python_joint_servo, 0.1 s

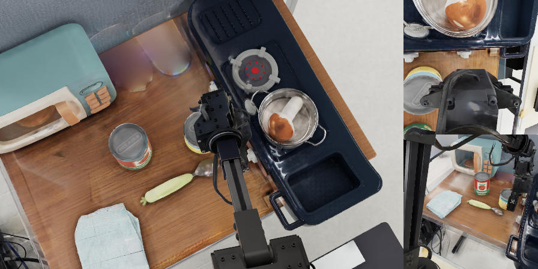R joints -15 26 3 -10 80 75, 300 -110 72, -36 -7 -93, -93 -3 37, 38. Camera 160 19 992, 21 -10 -97, -44 -90 0
arm.servo_j([-0.265, 0.452, 0.044, -0.181, 1.398, 1.304])
arm.gripper.move(0.038)

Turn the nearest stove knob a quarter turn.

arm.servo_j([-0.287, 0.501, -0.010, -0.210, 1.439, 1.290])
